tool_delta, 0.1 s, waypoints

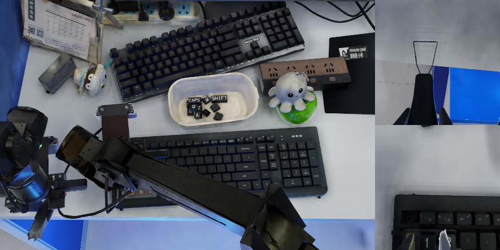R -147 829 340, -1 84 54, 100 -2 6, 21. L -279 794 219, 1 100 -9, 100 0 8, 24. Camera 878, -3 90 43, 100 3 0

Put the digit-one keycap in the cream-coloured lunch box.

R497501503500500500501 L501500501499500501476
